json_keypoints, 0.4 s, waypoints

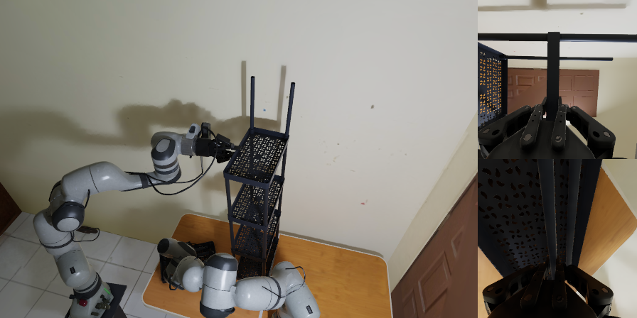R 288 35 32, 43 -22 -87, 87 37 34, 16. L 337 -201 771, -4 -100 0, 0 0 100, 28. Camera -585 -351 1545, 74 12 -66, 15 -99 -1
{"right": {"points": [236.4, 61.7, 136.8, 272.7, 28.6, 25.9, 303.6, 41.6, 37.9]}, "left": {"points": [341.7, -80.7, 770.5, 336.9, -200.5, 794.9, 336.9, -200.7, 746.9]}}

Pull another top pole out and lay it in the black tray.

{"right": {"points": [239.4, 60.8, 129.9, 282.7, 30.7, 21.7, 300.2, 38.1, 28.5]}, "left": {"points": [341.7, -80.7, 770.5, 336.9, -200.6, 781.1, 336.9, -200.6, 760.8]}}
